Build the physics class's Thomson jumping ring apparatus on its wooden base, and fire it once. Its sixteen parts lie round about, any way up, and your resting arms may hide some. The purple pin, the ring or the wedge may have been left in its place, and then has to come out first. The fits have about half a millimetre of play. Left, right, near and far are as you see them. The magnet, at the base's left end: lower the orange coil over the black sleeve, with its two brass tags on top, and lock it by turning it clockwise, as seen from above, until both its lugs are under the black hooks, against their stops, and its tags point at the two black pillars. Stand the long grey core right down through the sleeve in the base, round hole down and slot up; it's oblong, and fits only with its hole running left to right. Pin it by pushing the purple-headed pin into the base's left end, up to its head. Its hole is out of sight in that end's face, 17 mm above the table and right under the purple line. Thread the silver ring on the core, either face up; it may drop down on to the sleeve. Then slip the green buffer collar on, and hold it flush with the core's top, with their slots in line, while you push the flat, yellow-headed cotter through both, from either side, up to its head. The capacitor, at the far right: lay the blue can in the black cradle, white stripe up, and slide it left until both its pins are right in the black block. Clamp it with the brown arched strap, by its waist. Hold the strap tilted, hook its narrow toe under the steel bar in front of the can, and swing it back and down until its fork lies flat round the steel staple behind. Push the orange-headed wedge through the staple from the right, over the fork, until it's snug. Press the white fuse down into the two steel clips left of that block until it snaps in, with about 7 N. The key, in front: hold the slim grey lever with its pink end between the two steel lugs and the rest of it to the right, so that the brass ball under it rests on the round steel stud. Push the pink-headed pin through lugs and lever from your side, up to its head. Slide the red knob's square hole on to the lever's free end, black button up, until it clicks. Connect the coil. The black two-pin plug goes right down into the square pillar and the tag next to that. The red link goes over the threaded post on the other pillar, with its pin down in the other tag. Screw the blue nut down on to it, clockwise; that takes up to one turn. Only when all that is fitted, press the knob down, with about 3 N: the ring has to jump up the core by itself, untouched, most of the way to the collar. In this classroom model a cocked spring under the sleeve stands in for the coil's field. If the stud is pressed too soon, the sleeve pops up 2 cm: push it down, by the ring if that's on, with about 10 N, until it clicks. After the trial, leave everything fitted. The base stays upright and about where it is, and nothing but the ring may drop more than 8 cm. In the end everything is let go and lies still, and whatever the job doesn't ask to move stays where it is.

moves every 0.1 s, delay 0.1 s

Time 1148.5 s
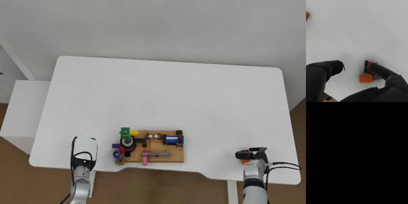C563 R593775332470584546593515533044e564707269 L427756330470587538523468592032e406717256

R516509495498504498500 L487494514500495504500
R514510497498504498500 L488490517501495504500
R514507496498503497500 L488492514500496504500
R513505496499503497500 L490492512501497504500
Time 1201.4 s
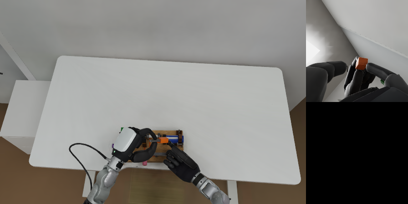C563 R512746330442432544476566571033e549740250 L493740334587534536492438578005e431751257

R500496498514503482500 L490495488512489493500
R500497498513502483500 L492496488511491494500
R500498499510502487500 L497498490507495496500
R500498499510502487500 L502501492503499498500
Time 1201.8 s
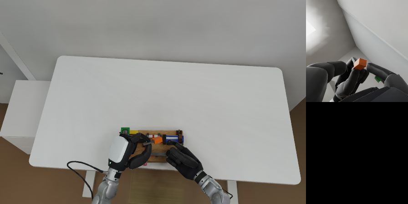C563 R512744329431438536489559580033e550739249 L488738332583522551477429567005e433752249

R500498498512502485500 L505502494
R500497498514503482500 L505503495
R500497499515503481500 L506504495
R500496499515503481500 L506503495
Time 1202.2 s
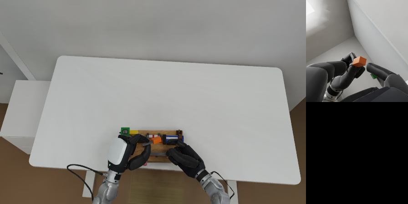C563 R511743329421446529500547588033e551738248 L488738331583521552476429566005e433752248

R501497499514503481500 L504502496
R501497499514503481500 L503501497
R500497499515503481500 L502500498
R500496499515504481500
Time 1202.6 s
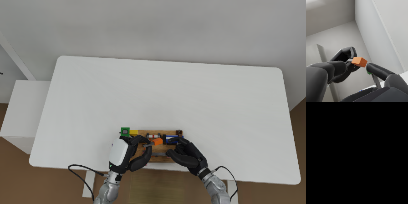C563 R511741328411460523510531595033e552738247 L489738330584521551477429567005e433752248

R501496499515504481500
R501498500510502487500
R502499500506501493500
R502501501502501497500
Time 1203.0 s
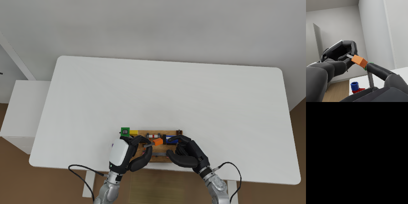C563 R511740328406471520516517597033e552737247 L490738330584521551477429567005e433752248

R502501501
R502501501
R502501501
R502501501
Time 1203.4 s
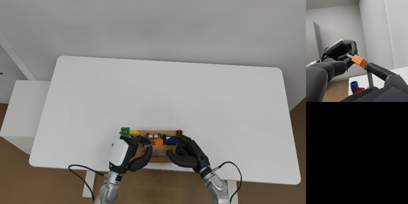C563 R511740328406472520516516597033e552737247 L490738330584521551477429567005e433752248

R502501501
hold
hold
hold
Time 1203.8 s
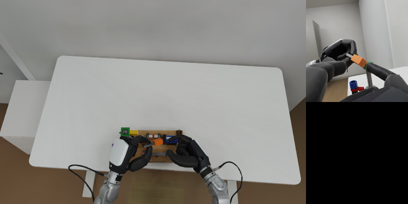C563 R511741328406473521517515597033e552737246 L490738330584521551477429567005e433752248

hold
R500499499505501494500
R499497499510502488500
R498495498513502484500
R497494498514502483500
R498494498515502483500
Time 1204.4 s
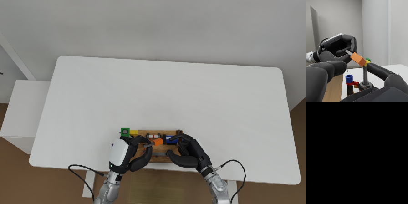C563 R511740328403488521521498598033e553736246 L490738330584521551477429567005e433752248

R498494498515502483500
R498494498515502483500
R497494498515502482500
R497494498514502482500
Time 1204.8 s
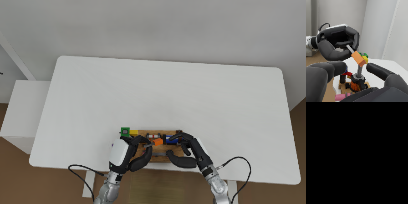C563 R511738328403506522520477595033e554735245 L490738330584521551477429567005e433752248

R497494498514502482500
R498495498515502483500
R498495498515502483500
R498495498515502483500
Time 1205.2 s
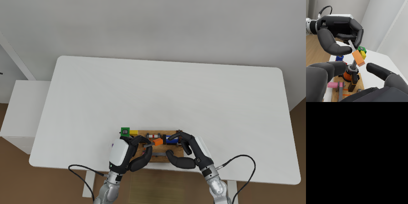C563 R510737328406522527515458589033e555734244 L490738330584521551477429567005e433752248

R498495498514502482500
R498495499514502482500
R498495499515502482500
R498495499515502483500
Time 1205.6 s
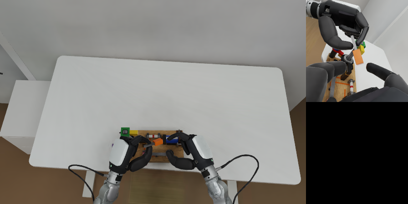C563 R510735327412535533507443582033e555733243 L490738330584521551477429567005e433752248

R499495498515502483500
R499495498514502483500
R499495499514502482500
R498497500513502484500
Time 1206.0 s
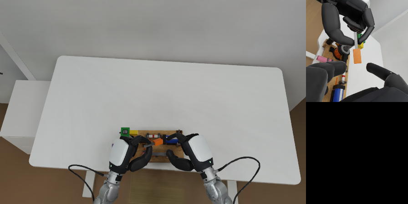C563 R509733327423548542493428569033e555732242 L490738330584521551477429567005e433752248

R497499502512503486500
R496502503507502492500
R495504504503502497500
R493506504
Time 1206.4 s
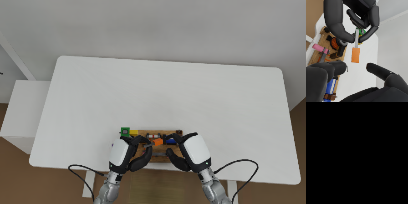C563 R508733328429552547487424563033e555733242 L490738330584521551477429567005e433752248

R494505504
R496503502
R498502501
hold
